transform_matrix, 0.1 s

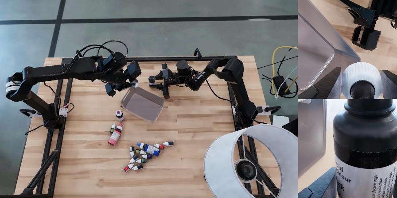R 208 -17 44, -1 97 -23, 100 1 0, 35. L 116 62 212, 17 -59 -79, 27 -74 62, 27. Camera -320 -24 1027, 40 2 -91, 0 -100 -2
right matrix: 0.001 1.000 -0.014 0.208 0.234 0.014 0.972 -0.017 0.972 -0.004 -0.234 0.044; gripper: 0.035
left matrix: 0.948 0.269 0.169 0.116 0.316 -0.739 -0.595 0.062 -0.035 0.617 -0.786 0.212; gripper: 0.027

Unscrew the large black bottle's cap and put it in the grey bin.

right matrix: 0.007 1.000 -0.010 0.209 0.225 0.008 0.974 -0.017 0.974 -0.009 -0.225 0.041; gripper: 0.000
left gripper: 0.000
